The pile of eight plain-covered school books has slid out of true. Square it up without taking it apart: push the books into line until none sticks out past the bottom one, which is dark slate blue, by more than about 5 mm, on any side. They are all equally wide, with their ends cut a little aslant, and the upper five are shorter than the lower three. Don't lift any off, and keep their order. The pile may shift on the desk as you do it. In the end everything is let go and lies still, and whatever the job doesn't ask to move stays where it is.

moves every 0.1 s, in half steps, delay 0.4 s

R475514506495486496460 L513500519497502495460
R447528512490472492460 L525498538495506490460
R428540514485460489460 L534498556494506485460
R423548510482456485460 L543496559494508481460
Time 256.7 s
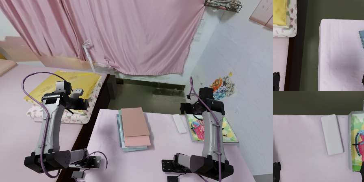C548 R588652349502589546600500495090 L409656357501588548600500498090

R429546505482458483460 L549496555494506481460
R430544502483458482478 L550494553494506481479
R432544496486458480500 L553498550492506480500
R431544491486458480500 L554504548490506480500
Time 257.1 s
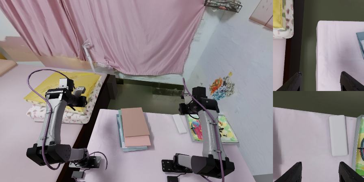C548 R578656351498591541599497513022 L412657364506589544600496495022

R433544486486456478500 L555508544490506480500
R434542484486456478500 L557510543488506479500
R437542481486456478500 L558510541488506479500
R438542477487458477500 L561510539487506481500
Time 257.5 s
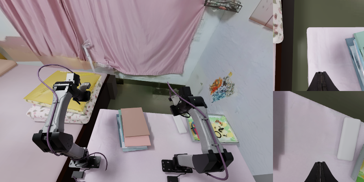C548 R565663350496594533592491537000 L419658374514590541599489491000

R440542471489458477500 L562516536487506481500
R441542467489456475500 L562518534487504481500
R446540465491456476500 L561520531487504481500
R446538465492456474500 L561520533487504483500
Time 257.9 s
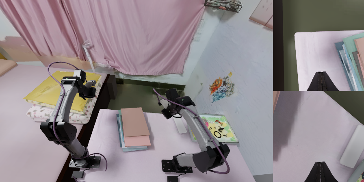C548 R553669348498596527579485559000 L427661382522591536597481488000

R450538460492456474500 L561522531485504482500
R453538459492456474500 L564524530485504482500
R458538454494456473500 L564528524482504483500
R461536453494456473500 L565528520482504483500
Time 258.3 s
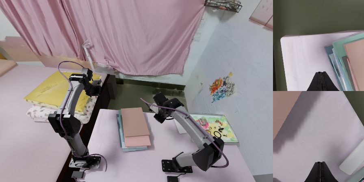C548 R542674342502597523561480577000 L436665388529591531596474487000

R462536451496456473500 L566530518482504483500
R465534452496456473500 L564532515482504483500
R469534449499456472500 L565534514482504485500
R471532448499456470500 L566534512482504485500
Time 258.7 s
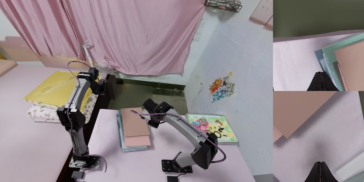C548 R532679335507597522538477590000 L445670394535590524593467486000

R476532446501456471500 L566536510482504485500
R480532447501456471500 L566538505482504485500
R484530446501456471500 L564538503481504487500
R486528447504456470500 L564540503481504487500
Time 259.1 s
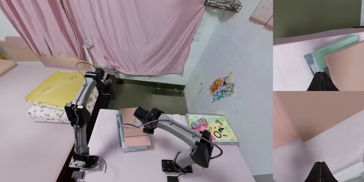C548 R524684327510596525512474596000 L454676398540590518591462485000

R489528446506454470500 L565540501481504487500
R491526444506454470500 L563542496479504487500
R495526446508456471500 L561544493479504489500
R496524448508456471500 L562544491479504489500
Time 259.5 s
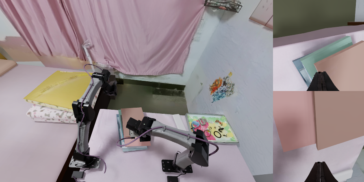C548 R518688318514595529486473595000 L463682400545589511589457485000

R501524448510456470500 L563546490479504489500
R503522448510454470500 L562548485476502490500
R509516467508468475500 L543532485480502491500
R513514473510472478500 L539530484482500492500
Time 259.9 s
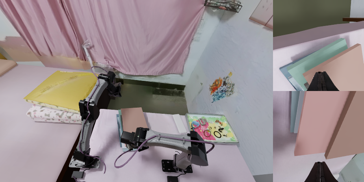C548 R514692308515592536460472588000 L472689402549587505587452486000

R514512477509474480500 L534528480482500492500
R515512475510472478500 L535528482484502492500
R513510481509478480500 L530528485485502495500
R515508486508482482500 L530530487485502495500
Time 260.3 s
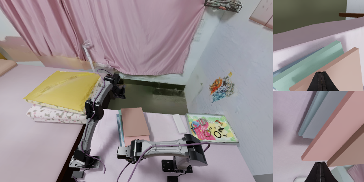C548 R512694301514590542442473577000 L480695401551586498585449487000

R518508491508484482500 L524524485485500495500
R518506489508484482500 L523518482487500496500
R518508489508484482500 L521516482487502496500
R520506490508486484500 L522520484487502496500
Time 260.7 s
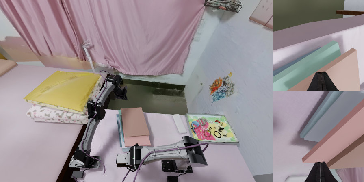C548 R511696296513588546433474569000 L484698400552585495584447489000

R520506490508486484500 L522522484487502496500
R520506492508486484500 L521524482485500495500
R518504498508490484500 L515518482487500496500
R520504503507492485500 L512512483489500496500
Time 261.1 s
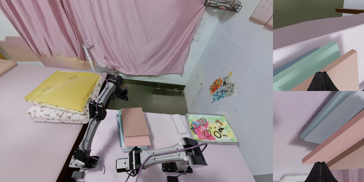C548 R511697294512587549427474563000 L486700400553584494584446489000

R519504506505496485500 L510502489493500496500
R520502505504496487500 L511492493496500494500
R520500505504496487500 L510492491495500496500
R520500505504496487500 L510492491495500496500
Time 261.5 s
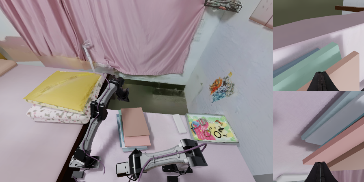C548 R511697292511586550424475560000 L487704398553584490584446492000

R520500505504498489500 L508498490495502496500
R518500504504498489500 L503504491494502498500
R516500503503498492500 L501506492
R510500501 L499508496
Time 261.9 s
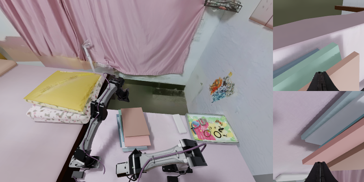C548 R511697292511585551423475559000 L488702399554584491583445491000

R504500501 L498508499
R500498500 L500508500
L500506500
hold
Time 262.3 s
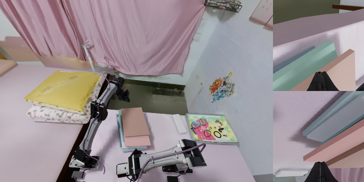C548 R514698293515584552421478558000 L489702398555583489582444492000

hold
hold
hold
hold
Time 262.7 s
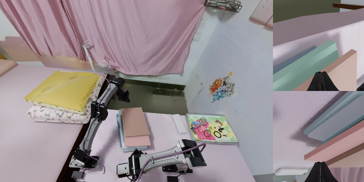C548 R514698293515584552421478558000 L489703398555583488583444493000

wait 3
R506522489 L503526497496504499500
R511548479499502502500 L508554494490508499500
R511570480 L513580492486510497500
R498578487498506506500 L516598491482510496500
R487582494497506508500 L514596484482510496500
R483578494497506508500 L515578486487508496500
R483564494497506508500 L513554492493506496500
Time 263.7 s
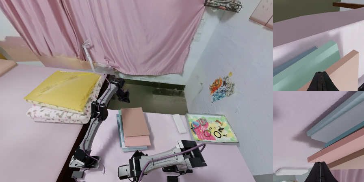C548 R517702291516583553419480556000 L490708398555582486582443491000

R482548496497506509500 L510538495496504494500
R485538499497504508500 L506532494495504496500
R493526489498504506500 L505524491495504496500
R498520480 L505516491495504496500
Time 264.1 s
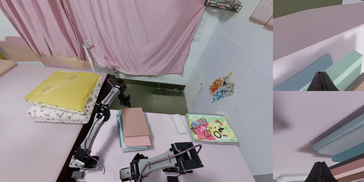C548 R517713291517583554420480556000 L492721395555581477582443493000

R499512491 L505506485493504496500
R497508501 L507504479491504495500
R498506512497506501500 L506502475491504497500
R496506511 L504502476490504499500
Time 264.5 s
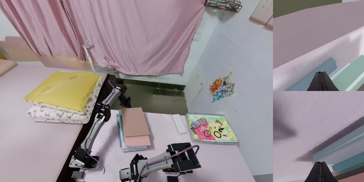C548 R516716290515583553420478556000 L492724395555580475581442493000

R497506508 L506490483495504496500
R497506503 L507482479492504497500
R496506501 L507484473491504497500
R496506501 L508484471488504498500
